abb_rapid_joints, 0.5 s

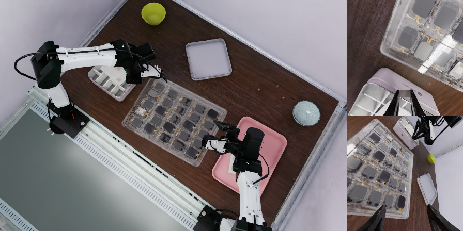R joints 22 79 42 -6 -45 -85, 273 -163 144, 21 85 -49, 70 22 68, 64. L joints -32 100 73 -56 0 26, 291 218 87, 12 -7 -99, -84 -54 -6, 16. Camera -17 -179 1175, 23 16 -96, 58 -81 0
T_ROB_R: MoveAbsJ [22.0,79.1,41.9,-5.8,-45.3,-85.3], vmax, fine, tool0;
T_ROB_R: g_MoveTo 63.7;
T_ROB_L: MoveAbsJ [-32.0,99.6,73.4,-55.7,0.3,25.5], vmax, fine, tool0;
T_ROB_L: g_MoveTo 16.5;

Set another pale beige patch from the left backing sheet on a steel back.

T_ROB_R: MoveAbsJ [16.7,75.6,39.1,-8.5,-54.3,-95.0], vmax, fine, tool0;
T_ROB_R: g_MoveTo 64.3;
T_ROB_L: MoveAbsJ [-39.3,106.4,81.3,-55.0,0.1,40.6], vmax, fine, tool0;
T_ROB_L: g_MoveTo 10.6;
